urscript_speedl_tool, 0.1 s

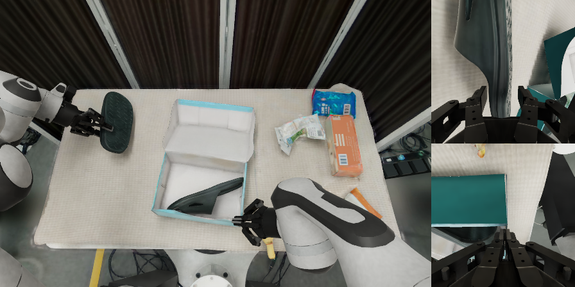R 59 784 86, -70 70 10, -15 0 -99, 1. L -394 808 390, 67 73 -11, 74 -65 17, 44. Camera 903, -1 92 39, 100 1 0

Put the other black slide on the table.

speedl(in_tool([0.000, 0.000, 0.000, 0.00, 0.00, 0.00]), a=5) # right
rq_move(255) # right
speedl(in_tool([0.005, -0.002, -0.085, 0.00, 0.00, 0.00]), a=5) # left
rq_move(123) # left
